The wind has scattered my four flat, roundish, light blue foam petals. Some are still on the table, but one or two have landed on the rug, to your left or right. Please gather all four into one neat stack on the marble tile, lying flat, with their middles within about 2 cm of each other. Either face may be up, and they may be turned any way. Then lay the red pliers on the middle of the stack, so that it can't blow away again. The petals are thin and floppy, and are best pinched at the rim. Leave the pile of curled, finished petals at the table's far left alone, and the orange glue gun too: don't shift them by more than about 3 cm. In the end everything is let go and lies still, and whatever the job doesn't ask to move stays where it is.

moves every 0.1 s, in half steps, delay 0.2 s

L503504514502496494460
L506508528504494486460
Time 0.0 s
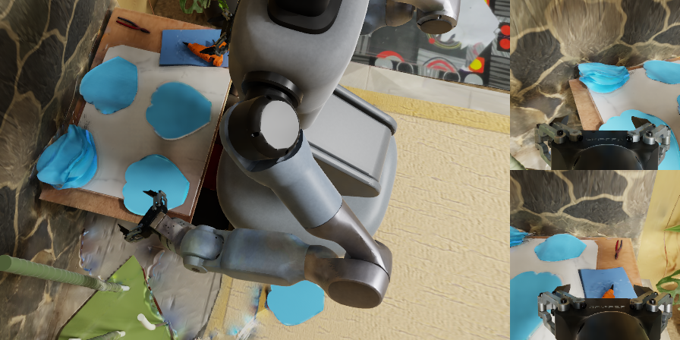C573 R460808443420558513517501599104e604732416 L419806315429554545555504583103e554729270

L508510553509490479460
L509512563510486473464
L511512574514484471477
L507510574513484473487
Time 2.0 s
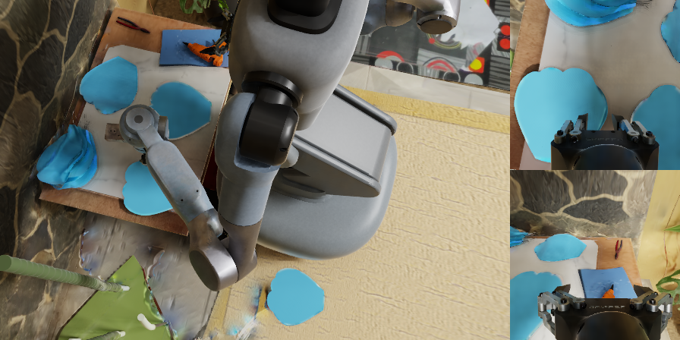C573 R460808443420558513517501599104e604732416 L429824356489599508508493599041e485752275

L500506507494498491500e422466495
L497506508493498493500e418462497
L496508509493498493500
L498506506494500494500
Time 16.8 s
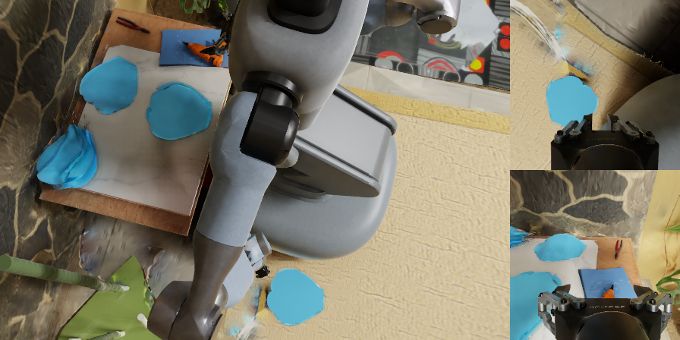C573 R460808443420558513517501599104e604732416 L511869284516599499464507593026e475715246

L531566489500496507500e540554516
L529562485500496507500
L526562486499496509500
L519568489499496509500
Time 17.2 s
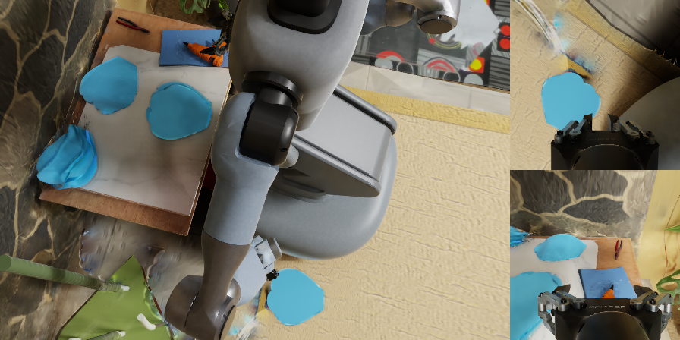C573 R460808443420558513517501599104e604732416 L516880283513599499461506592026e480725250

L522566488499498509500
L516568487499496509500
L516568487499496509500
L512562489499498509500
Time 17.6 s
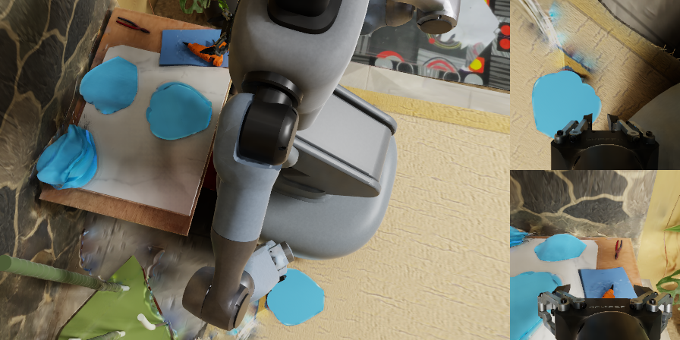C573 R460808443420558513517501599104e604732416 L520893282507600500458503591026e486735255

L509540487e537526520
L504532486499498504500e535520516
L505532489499496504500
L509532494
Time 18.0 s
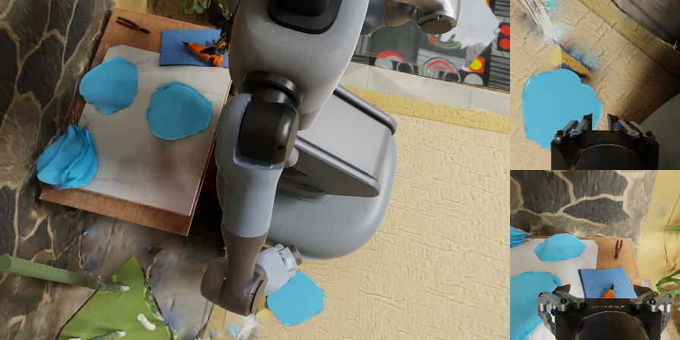C573 R460808443420558513517501599104e604732416 L522903282502600501457500590026e493743261

L506526494499500504500
L503520492
L507516493
L503516495499498502500
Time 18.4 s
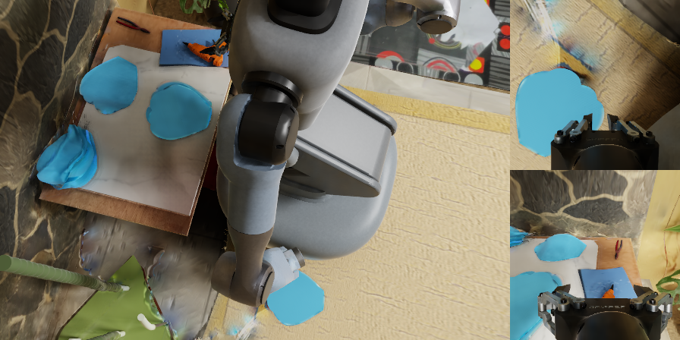C573 R460808443420558513517501599104e604732416 L523910281499600501456499590026e498748266

L502514497
L505514496501498503500
L505512496
L506506494
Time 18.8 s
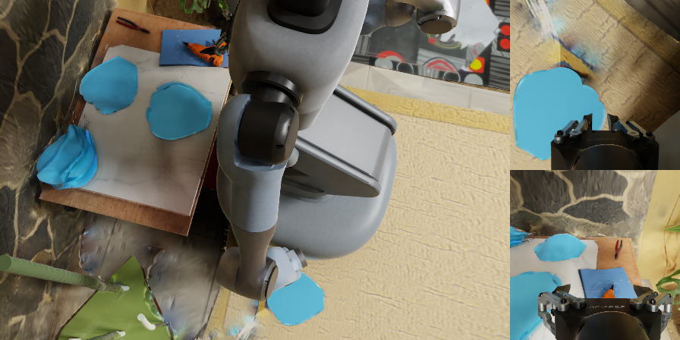C573 R460808443420558513517501599104e604732416 L523912281498600501455498589026e500750268

L502502497
hold
hold
hold
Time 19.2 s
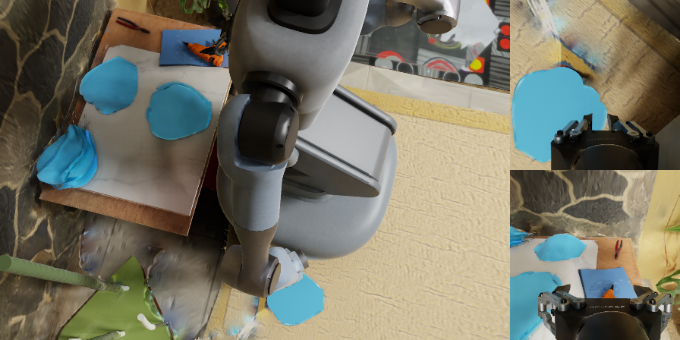C573 R460808443420558513517501599104e604732416 L524914281497600501455498589026e501751270

L503504502500500500514
L502510504500500500514
L502510504500500500511
L501510503
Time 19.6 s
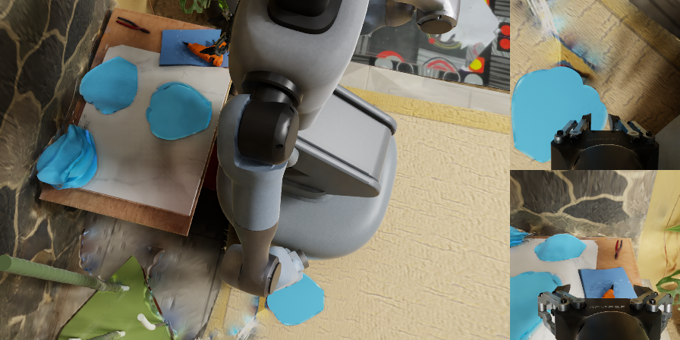C573 R460808443420558513517501599104e604732416 L524914281497600501455498589033e501751270

L501512503
L502510504
L501510503
L499510502
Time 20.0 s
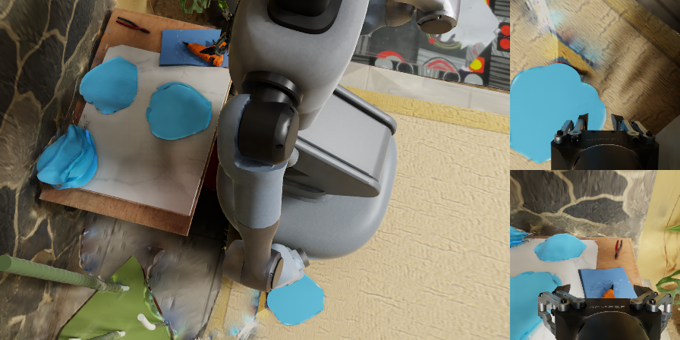C573 R460808443420558513517501599104e604732416 L525917282497600501455498589039e503753273

L501508503
L497508501
L498508499
L497506501
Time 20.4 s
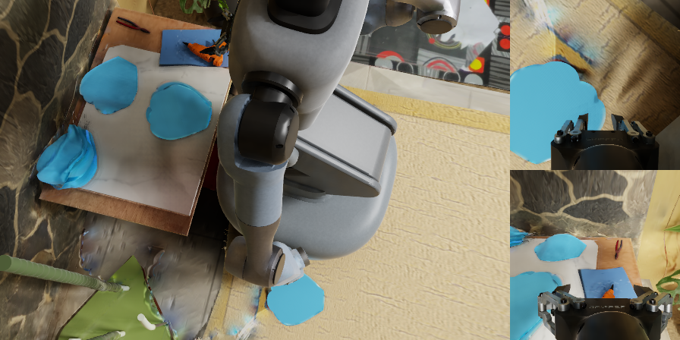C573 R460808443420558513517501599104e604732416 L525918283497600501455498589039e503755275

L498506499
L497504498
L497504501
L497504501
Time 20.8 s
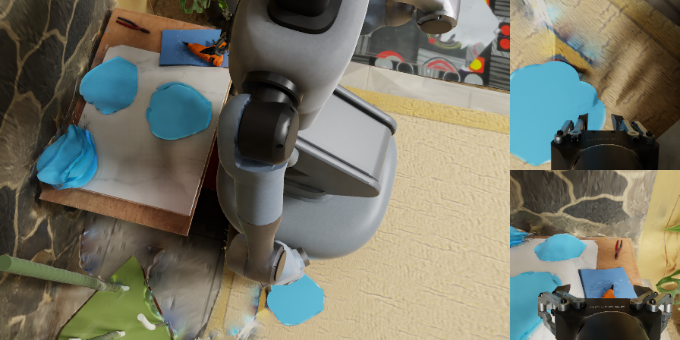C573 R460808443420558513517501599104e604732416 L525919283497600501455498589039e504756277

L497504501
L497504501
L496504499
L497504501
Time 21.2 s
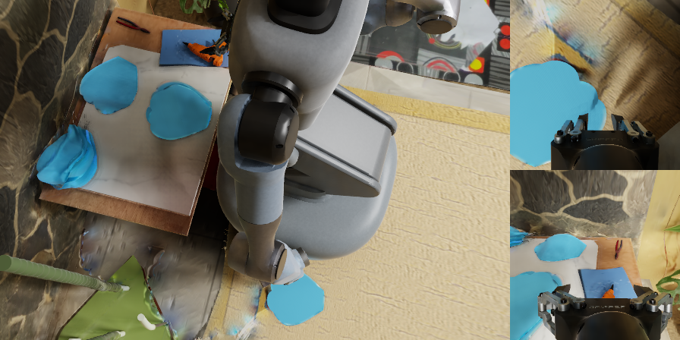C573 R460808443420558513517501599104e604732416 L525920282497600501455498589039e505756278

L497504501
L497504501
L497504501
L497504501
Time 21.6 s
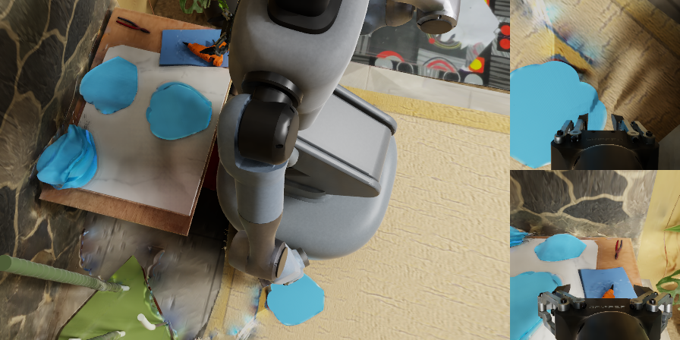C573 R460808443420558513517501599104e604732416 L525921283497600501455498589039e505757279

L496506499
L497506501
L496506499
L497504498
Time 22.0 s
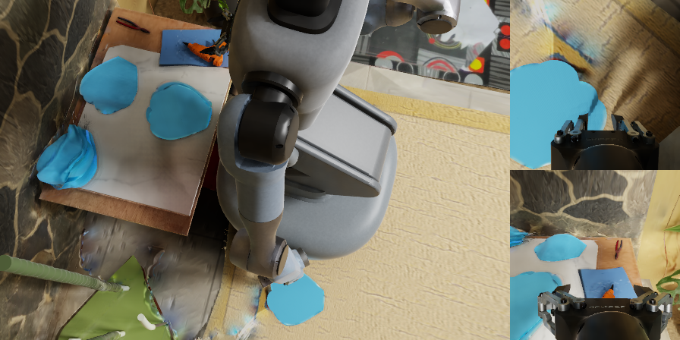C573 R460808443420558513517501599104e604732416 L525922283498600501455498589039e506757280

L500500500
hold
L500498500
L500496500
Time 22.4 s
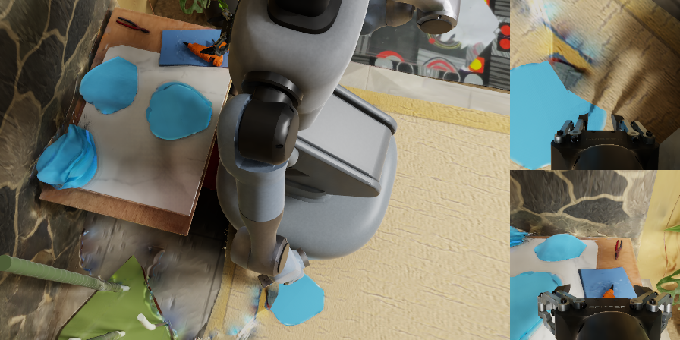C573 R460808443420558513517501599104e604732416 L525922283497600501455498589039e506758281

hold
L498498499500500500460
L499500497500500500460
L499500497500500500471
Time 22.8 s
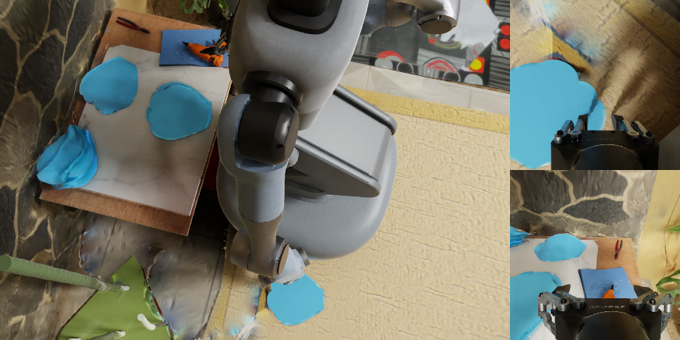C573 R460808443420558513517501599104e604732416 L525922283497600501455498589029e506758280

L499500497500500500491
hold
hold
hold
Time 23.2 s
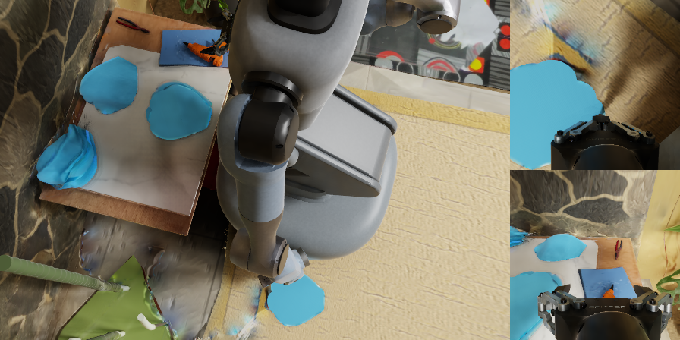C573 R460808443420558513517501599104e604732416 L525922283497600501455498589000e505757280

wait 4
L499494497500500500540
L501490496500500500540
L501490496500502500533
L502496501500502500514
L501498503
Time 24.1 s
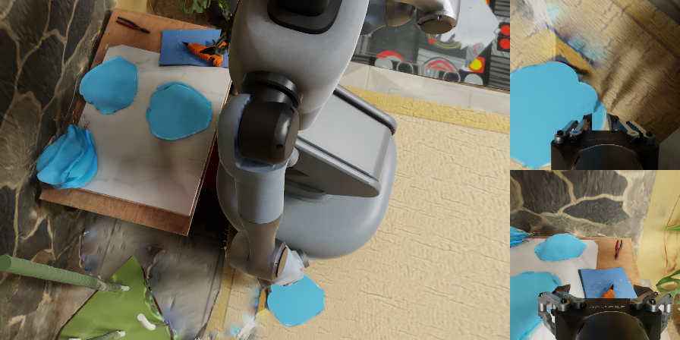C573 R460808443420558513517501599104e604732416 L525920282497600501455498589032e505757278

L501502503
L501504503
L501504503
L501504503
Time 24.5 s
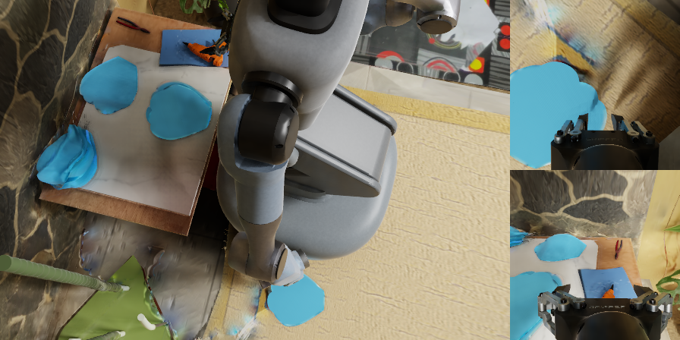C573 R460808443420558513517501599104e604732416 L525920282497600501455498589039e505756278

L501504503
L501504503
L501504503
L501504503
